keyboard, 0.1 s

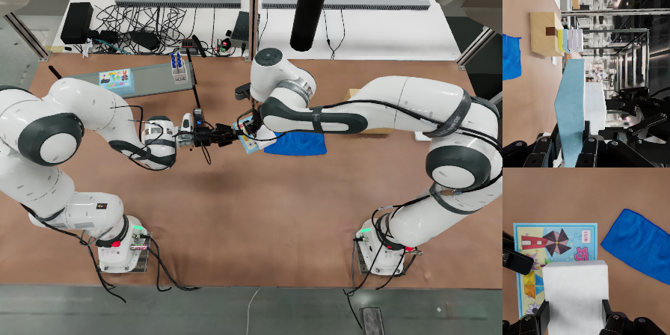R 57 857 523, 1 100 -1, 88 0 47, 59. L -25 895 532, 100 0 7, 0 -100 0, 26. Camera 1159, 2 91 40, 100 -2 0

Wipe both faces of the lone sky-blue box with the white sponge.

R> d1 s1 x39 L> x26
